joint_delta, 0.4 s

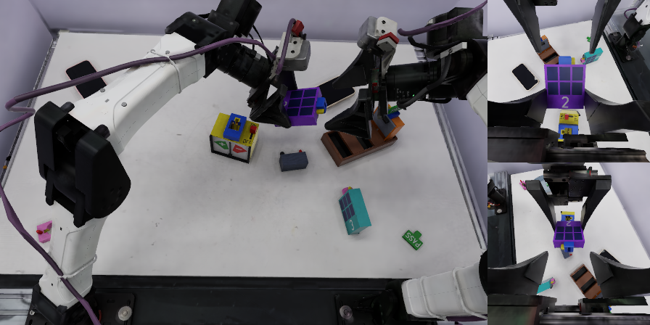R joints 0 92 86 -58 -60 -60, 348 -174 242, 23 87 -44, 97 -25 0, 94. L joints -34 129 125 -48 59 48, 366 -101 202, -22 -88 -42, -97 24 0, 72. Camera -2 8 698, 44 -3 -90, 0 -100 3

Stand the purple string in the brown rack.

R555500463626539600501 L500500498500500500459
